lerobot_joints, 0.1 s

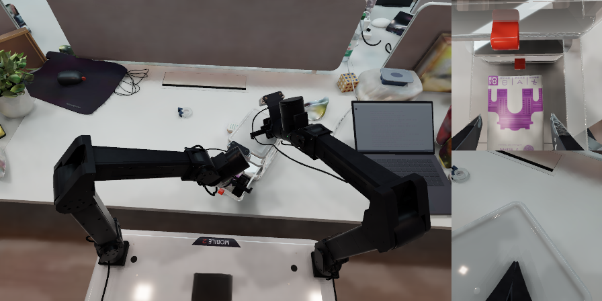R joints 25 83 58 -14 0 -1, 389 -127 168, 70 33 -64, 43 -90 0, 0. L joints -64 95 65 -33 -20 -28, 223 -22 95, 44 -25 -86, -50 -86 -1, 59. Camera -164 -14 828, 55 1 -83, 5 -100 2
{"right_j1.pos": 24.8, "right_j2.pos": 82.9, "right_j3.pos": 58.3, "right_j4.pos": -13.6, "right_j5.pos": 0.1, "right_j6.pos": -1.1, "right_grip.pos": 0, "left_j1.pos": -64.4, "left_j2.pos": 94.7, "left_j3.pos": 65.0, "left_j4.pos": -33.1, "left_j5.pos": -19.6, "left_j6.pos": -28.2, "left_grip.pos": 67}

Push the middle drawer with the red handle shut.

{"right_j1.pos": 24.8, "right_j2.pos": 83.2, "right_j3.pos": 58.7, "right_j4.pos": -15.2, "right_j5.pos": 0.4, "right_j6.pos": -0.9, "right_grip.pos": 0, "left_j1.pos": -68.3, "left_j2.pos": 86.8, "left_j3.pos": 64.5, "left_j4.pos": -39.2, "left_j5.pos": -23.0, "left_j6.pos": -30.9, "left_grip.pos": 68}
